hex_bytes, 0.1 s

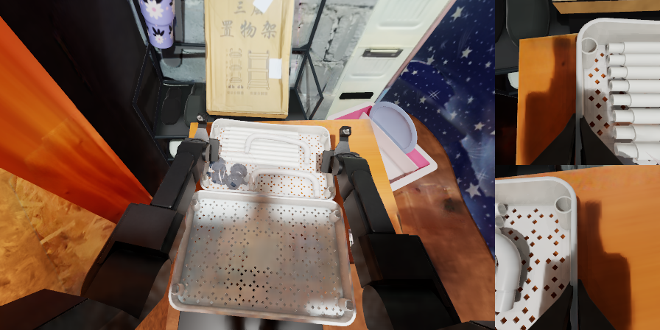R 281 614 383, 8 76 65, 99 -1 -11, 3. L -126 612 426, 6 76 65, 100 0 -9, 3. Base. Camera 649, 1 86 50, 100 -1 0

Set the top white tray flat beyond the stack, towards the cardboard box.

807802800800800800FFF8088027F8800800800FFF800800800
